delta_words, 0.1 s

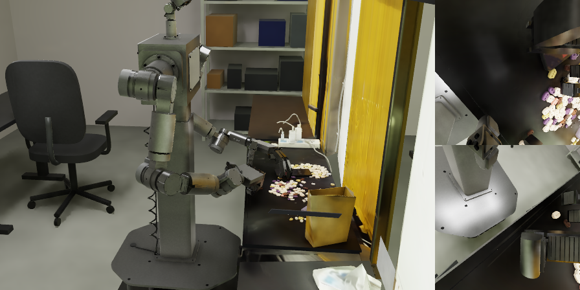R 90 829 1743, -33 87 35, -90 -18 -40, 124, tips -60 -28 152, -100 -166 147, -83 -197 140, -6 -90 64. L 211 831 1927, -28 86 -42, 96 23 -18, 125, tips -62 51 146, -92 187 128, -76 223 117, -11 105 32. Base. Camera 856, 0 34 94, 100 0 0

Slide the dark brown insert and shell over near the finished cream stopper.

R left 1 away 3 ccw 4t500500500i500500500m500500500r500500500 L left 10 away 3 tipaway 0 close 1t500500500i500500500m500500500r500500501 B500500500
